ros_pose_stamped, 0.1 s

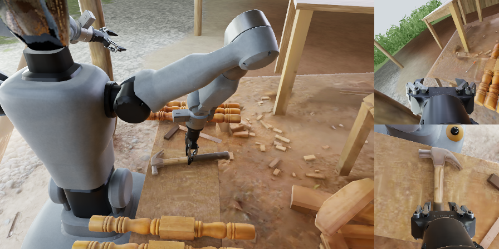R 174 -345 18, 3 14 -99, 97 22 6, 50. L 577 -5 365, 75 -49 -45, -66 -56 -50, 90. Camera -623 -392 781, 80 5 -59, 6 -100 0
right_pose: {position: {x: 0.1736, y: -0.3454, z: 0.0182}, orientation: {x: -0.621, y: -0.781, z: -0.064, w: 0.032}}
right_gripper: {position: 0.0497}
left_pose: {position: {x: 0.5772, y: -0.0053, z: 0.3652}, orientation: {x: -0.708, y: 0.471, z: -0.525, w: 0.006}}
left_gripper: {position: 0.0898}

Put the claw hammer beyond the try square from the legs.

right_pose: {position: {x: 0.1730, y: -0.3467, z: 0.0197}, orientation: {x: -0.621, y: -0.780, z: -0.063, w: 0.031}}
right_gripper: {position: 0.0500}
left_pose: {position: {x: 0.5772, y: -0.0055, z: 0.3650}, orientation: {x: -0.709, y: 0.472, z: -0.525, w: 0.007}}
left_gripper: {position: 0.0901}
